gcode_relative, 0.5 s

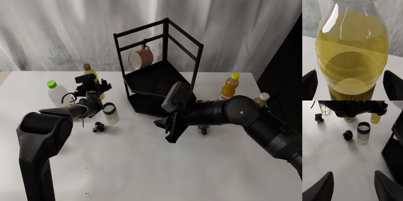R 280 -8 288, 31 72 -61, 92 -40 0, 52. L 571 327 118, 89 32 -33, 33 -94 0, 86. Camera 2 1 717, 62 5 -79, 5 -100 -3

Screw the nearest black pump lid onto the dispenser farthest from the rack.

T1 G91 G1 X0.0 Y0.0 Z0.0 A0.0 B0.0 C0.0 S53.4
T2 G91 G1 X-48.8 Y-15.2 Z38.2 A6.7 B6.4 C-2.2 S87.0
